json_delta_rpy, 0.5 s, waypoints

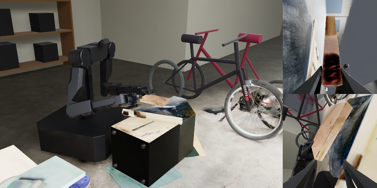R 407 -118 141, 41 85 -32, 38 -48 -79, 48. L 414 71 114, 73 -68 0, -1 -1 100, 31. Camera 982 -1671 802, -32 88 -34, 94 34 0

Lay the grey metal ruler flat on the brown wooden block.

{"right": {"position": {"x": 23.1, "y": -32.0, "z": -22.9}, "rotation": {"roll": -18.6, "pitch": -4.3, "yaw": 11.5}, "grip": 0.49}, "left": {"position": {"x": 0.3, "y": 2.6, "z": -8.5}, "rotation": {"roll": -0.2, "pitch": 1.2, "yaw": 0.4}, "grip": 0.00}}
